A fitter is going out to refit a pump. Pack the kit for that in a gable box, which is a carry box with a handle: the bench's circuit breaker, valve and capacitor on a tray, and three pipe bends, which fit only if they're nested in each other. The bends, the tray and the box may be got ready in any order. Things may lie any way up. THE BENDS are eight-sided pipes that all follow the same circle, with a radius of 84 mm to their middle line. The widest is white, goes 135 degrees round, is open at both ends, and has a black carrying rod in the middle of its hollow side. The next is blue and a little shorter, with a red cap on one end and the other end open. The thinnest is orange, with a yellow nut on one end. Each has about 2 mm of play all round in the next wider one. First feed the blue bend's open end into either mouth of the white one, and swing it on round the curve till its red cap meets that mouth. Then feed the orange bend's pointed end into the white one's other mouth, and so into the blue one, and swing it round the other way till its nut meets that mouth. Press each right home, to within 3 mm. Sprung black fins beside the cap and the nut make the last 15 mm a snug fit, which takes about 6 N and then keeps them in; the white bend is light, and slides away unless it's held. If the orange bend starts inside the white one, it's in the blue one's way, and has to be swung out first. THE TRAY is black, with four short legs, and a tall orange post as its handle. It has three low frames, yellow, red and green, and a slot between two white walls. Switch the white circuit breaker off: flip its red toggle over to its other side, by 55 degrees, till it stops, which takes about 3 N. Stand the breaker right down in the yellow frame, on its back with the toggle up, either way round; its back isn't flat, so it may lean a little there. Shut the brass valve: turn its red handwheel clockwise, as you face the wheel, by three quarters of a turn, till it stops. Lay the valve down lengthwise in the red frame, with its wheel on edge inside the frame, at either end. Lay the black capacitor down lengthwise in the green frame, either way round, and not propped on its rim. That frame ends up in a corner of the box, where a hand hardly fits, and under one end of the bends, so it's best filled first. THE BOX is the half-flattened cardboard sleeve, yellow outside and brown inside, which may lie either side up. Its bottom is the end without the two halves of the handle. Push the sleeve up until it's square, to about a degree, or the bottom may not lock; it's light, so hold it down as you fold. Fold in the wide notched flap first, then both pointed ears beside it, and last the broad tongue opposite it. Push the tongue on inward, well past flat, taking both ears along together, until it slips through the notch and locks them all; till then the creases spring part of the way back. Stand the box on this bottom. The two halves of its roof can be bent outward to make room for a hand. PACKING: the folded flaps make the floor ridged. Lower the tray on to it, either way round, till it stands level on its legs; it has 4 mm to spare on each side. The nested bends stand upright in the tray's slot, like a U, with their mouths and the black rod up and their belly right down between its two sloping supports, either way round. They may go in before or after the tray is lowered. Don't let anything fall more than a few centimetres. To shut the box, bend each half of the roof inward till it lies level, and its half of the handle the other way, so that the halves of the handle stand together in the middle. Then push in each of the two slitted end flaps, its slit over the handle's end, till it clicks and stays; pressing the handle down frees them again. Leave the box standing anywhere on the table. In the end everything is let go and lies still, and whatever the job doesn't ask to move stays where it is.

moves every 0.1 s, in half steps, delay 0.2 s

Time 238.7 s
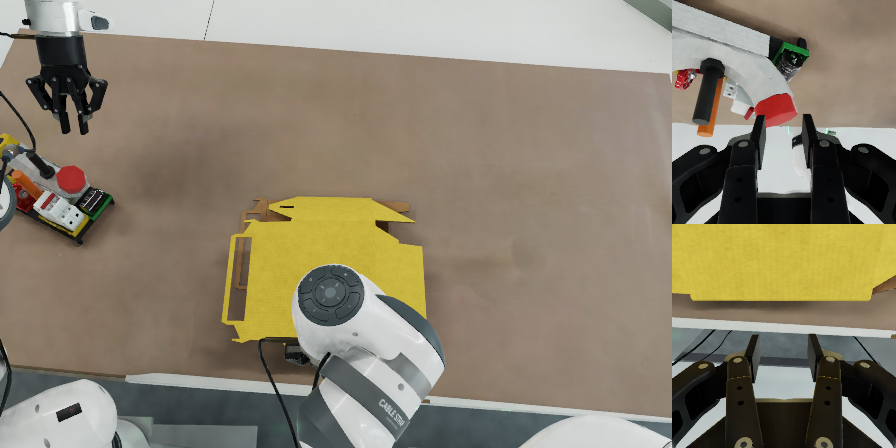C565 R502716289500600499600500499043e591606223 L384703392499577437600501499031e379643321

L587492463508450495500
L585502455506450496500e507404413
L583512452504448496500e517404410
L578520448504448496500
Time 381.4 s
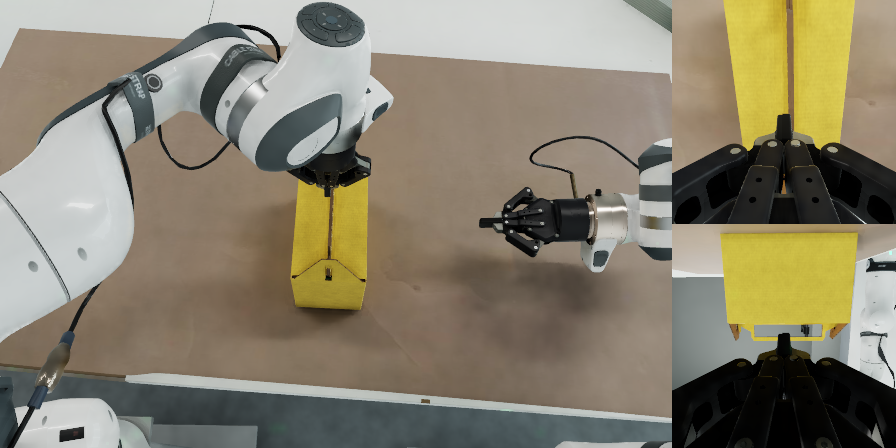C565 R568708348402518506494500400000e610609266 L500684351500600501600500493000e415608266

L515494593494494498500
L514494605496494500500
L511496587496494500500
L509500594496492500500
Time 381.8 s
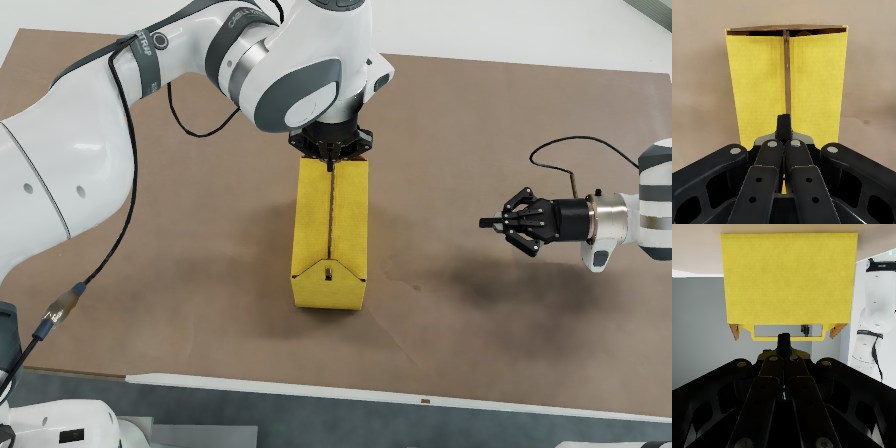C565 R568708348402518506494500400000e610609266 L501683364500600501600500492000e413611282

L508502602496492500500
L507502612498492500500
L506524604496490500500
L503550594496490500500
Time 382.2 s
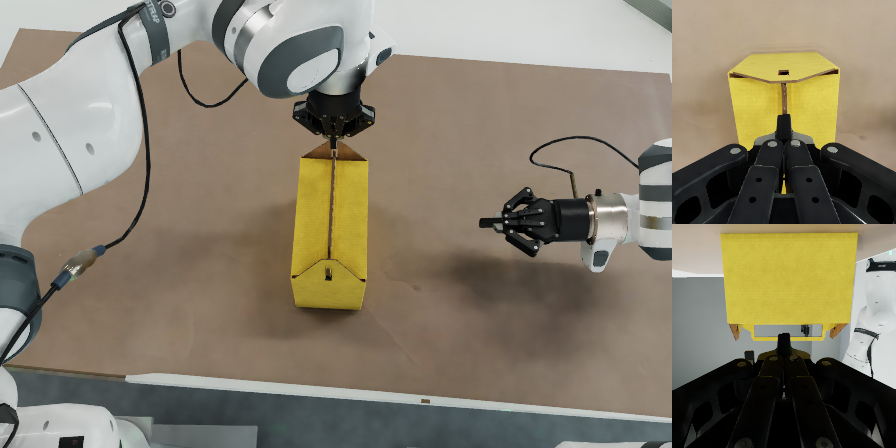C565 R568708348402518506494500400000e610609266 L503683375501600501600500491000e413616294

L501568562496490502500
L497574534498492502500
L497550508500492502500
L491528493504492504500
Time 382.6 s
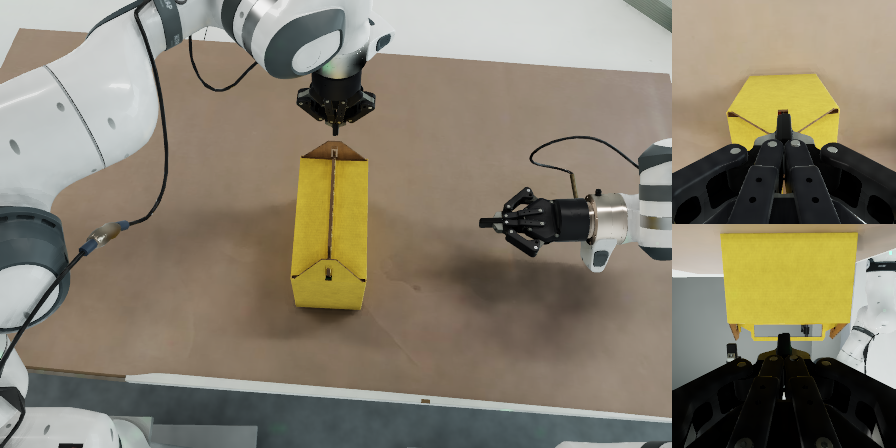C565 R568708348402518506494500400000e610609266 L504690384501600498600499492000e415622302

L485510483504490504500e492478473
L480498479506490504500e489472463
L477492486506490504500
L476494478502490504500
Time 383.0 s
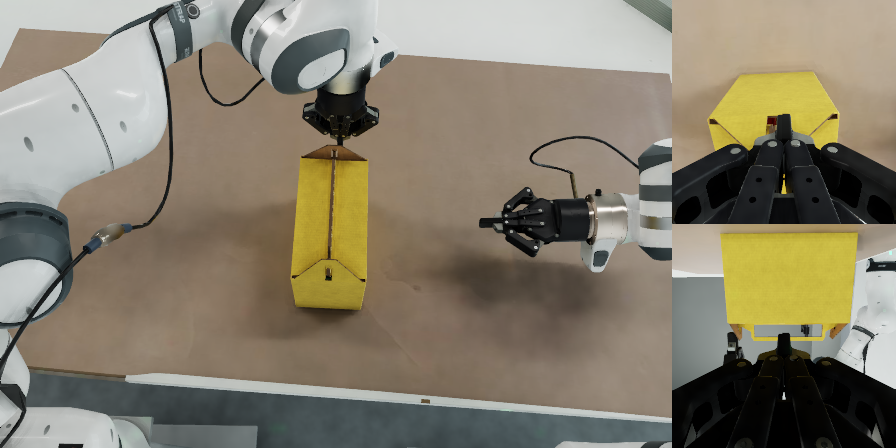C565 R568708348402518506494500400000e610609266 L506695381501600497600498491000e415623303

L476498478500488502500
L476500480500488502500
L477500490500488500500
L479498492500490500500
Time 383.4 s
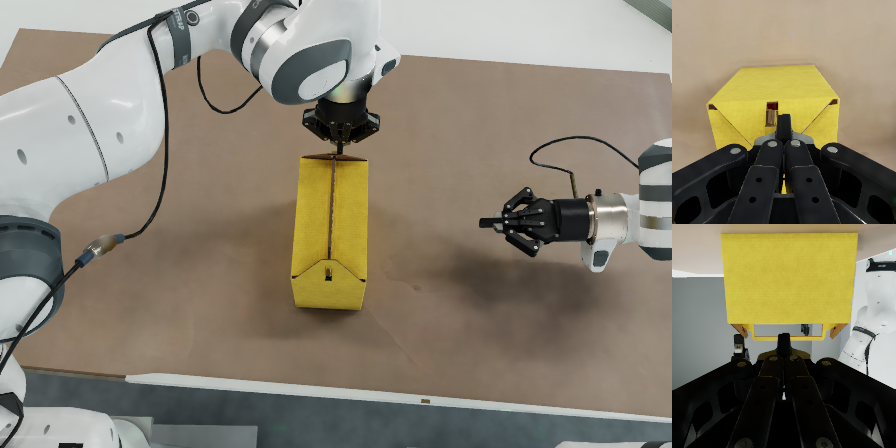C565 R568708348402518506494500400000e610609266 L505695377500600499600499491000e415620299

L481496491502490500500
L481496489502490500500
L483496487502490500500
L483496487500490502500
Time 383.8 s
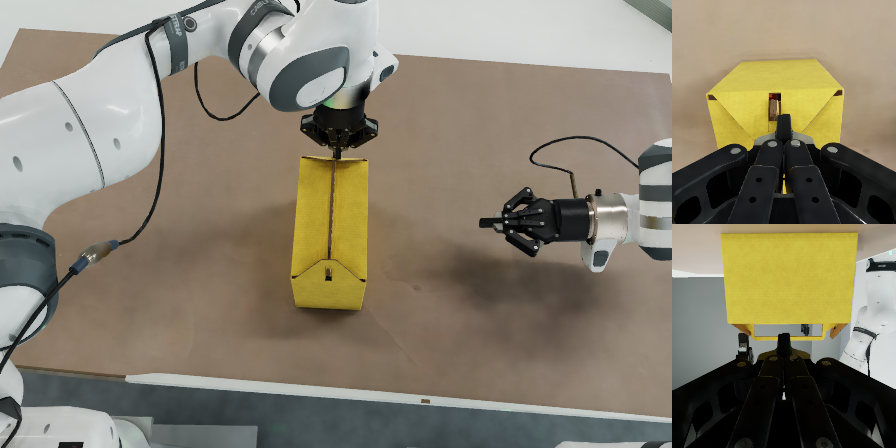C565 R568708348402518506494500400000e610609266 L505695376501600499600499491000e414618297

L483498489498490502500
L483500489498492502500
L483500491498492502500
L483502491498492502500
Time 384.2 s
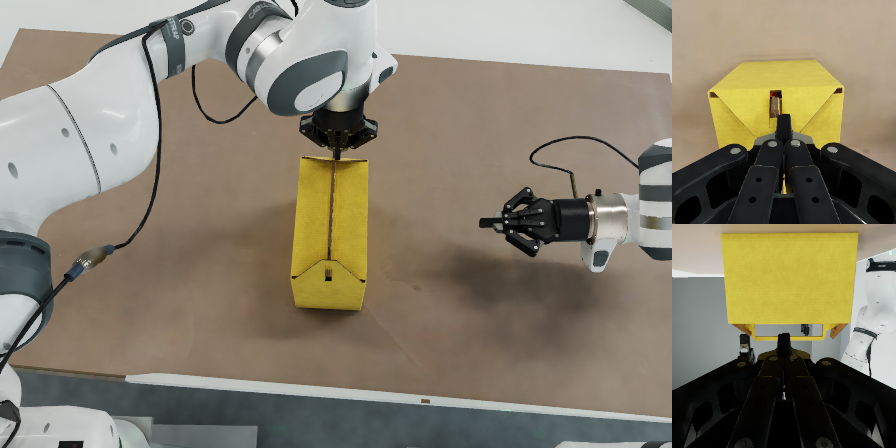C565 R568708348402518506494500400000e610609266 L504694375501600500600499491000e414617295

L483502491496492502500
L483502491496492502500
L483502491496492502500
L483502491496492502500
L483502491496492502500
L485502491498492502500
L487502493498494502500
L490502495
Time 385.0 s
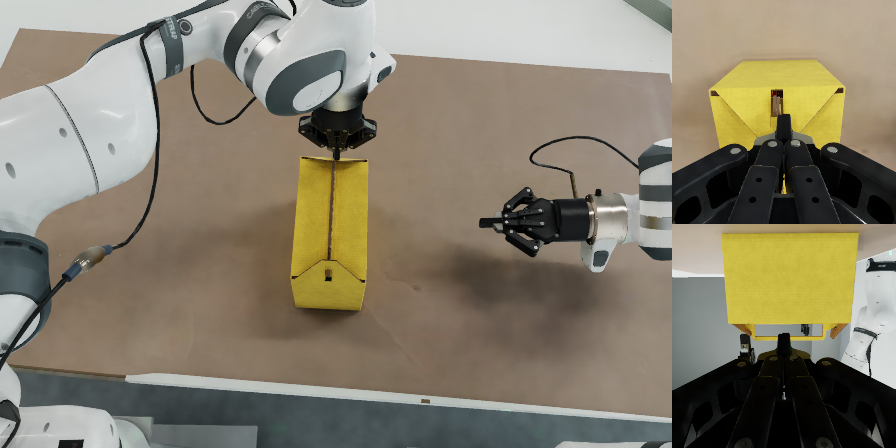C565 R568708348402518506494500400000e610609266 L504694375501600500600499493000e414617295

L492502495
L494502496
L494502496
L494502496
R500500500500500500540 L493476511
R500500500500500500540 L494450527
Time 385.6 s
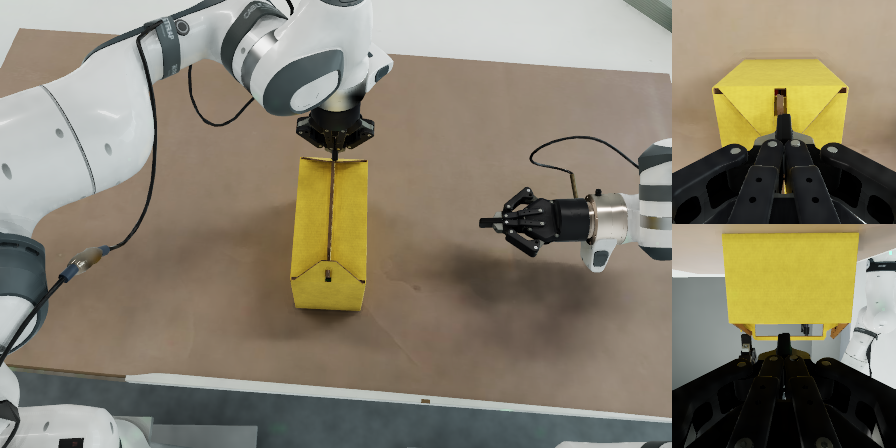C565 R568708348402518506494500400000e610609266 L503694374501600500600499495000e413617295

R500500500500500500540 L496450526
R500500500500500500540 L484434531
R500500500500500500540 L472428528
R500500500500500500540 L466430527
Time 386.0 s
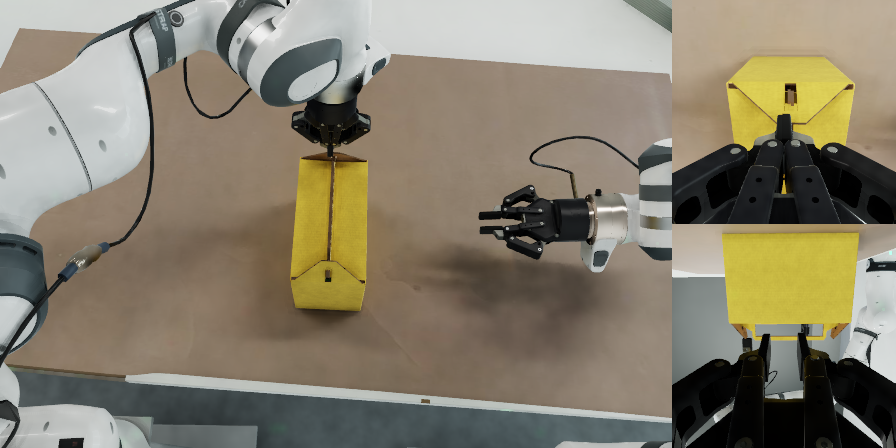C565 R568708348402518506494500400032e610609266 L501690375499600498600501496000e413617294

R500500500500500500537 L447432516
R500500500500500500525 L434436503504504498500
R500500500500500500512 L421440494504504498500
L433456495506504500500
